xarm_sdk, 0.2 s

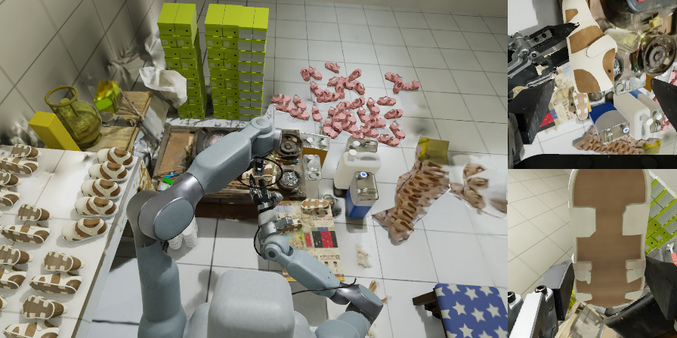R 614 30 288, 92 35 16, 35 -59 -73, 55. L 602 10 402, 36 -3 -93, 93 -7 36, 82. Camera -80 5 1338, 57 3 -82, 9 -100 3
right.set_servo_cartesian([613.8, 30.4, 287.9, -77.3, -41.7, -77.7])
right.set_gripper_position(457)
left.set_servo_cartesian([602.1, 9.9, 401.6, 158.9, 0.3, 85.6])
left.set_gripper_position(687)

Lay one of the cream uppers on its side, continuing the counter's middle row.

right.set_servo_cartesian([624.6, 51.5, 297.5, -78.1, -34.0, -83.2])
right.set_gripper_position(112)
left.set_servo_cartesian([603.8, 12.6, 387.1, 159.2, -0.5, 85.7])
left.set_gripper_position(682)
